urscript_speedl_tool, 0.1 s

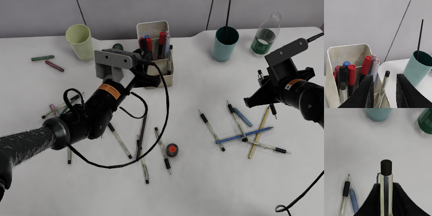R 254 663 350, -14 78 60, 90 -15 41, 9. L -45 621 398, 45 24 86, 88 -30 -38, 20. Camera 838, 0 92 39, 100 0 0

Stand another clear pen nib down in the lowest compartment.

speedl(in_tool([0.113, -0.071, -0.014, 0.08, 0.32, -0.12]), a=5) # right
rq_move(255) # right
speedl(in_tool([0.012, -0.076, -0.089, 0.22, -0.15, -0.48]), a=5) # left
rq_move(202) # left
